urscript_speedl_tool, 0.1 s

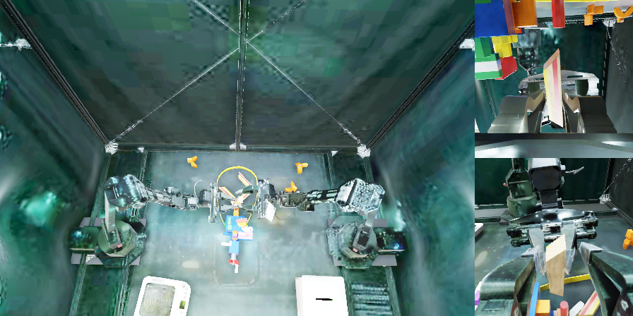R 29 1075 355, -100 2 1, 1 1 100, 39. L 12 1101 350, 100 -4 -1, 1 -6 100, 18. Camera 1231, 2 90 44, 100 -2 0

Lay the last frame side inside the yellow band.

speedl(in_tool([0.000, 0.000, 0.000, 0.00, 0.00, 0.00]), a=5) # right
rq_move(61) # right
speedl(in_tool([0.000, 0.000, 0.000, 0.00, 0.00, 0.00]), a=5) # left
rq_move(255) # left
